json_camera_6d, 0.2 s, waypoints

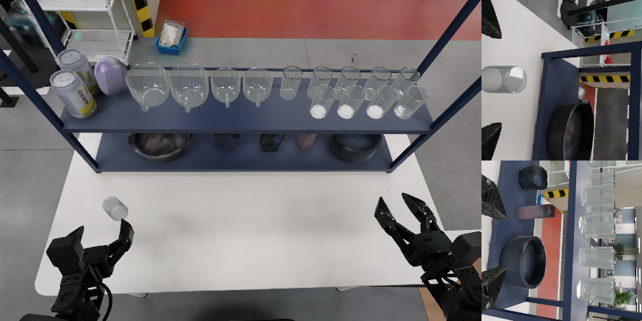R 374 90 702, -18 -70 69, 98 -14 12, 58. L -356 153 739, -19 -54 82, 98 -16 13, 94. Camera 849, 3 -49 -87
{"right": {"position": [0.374, 0.090, 0.702], "rotation": [-0.010, -0.698, -0.716, 0.983, -0.136, 0.119], "gripper": 0.058}, "left": {"position": [-0.356, 0.153, 0.739], "rotation": [-0.063, -0.829, -0.555, 0.979, -0.159, 0.127], "gripper": 0.094}}

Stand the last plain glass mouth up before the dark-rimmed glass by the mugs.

{"right": {"position": [0.374, 0.091, 0.703], "rotation": [-0.012, -0.700, -0.714, 0.983, -0.137, 0.118], "gripper": 0.059}, "left": {"position": [-0.356, 0.153, 0.739], "rotation": [-0.062, -0.830, -0.554, 0.979, -0.158, 0.127], "gripper": 0.095}}
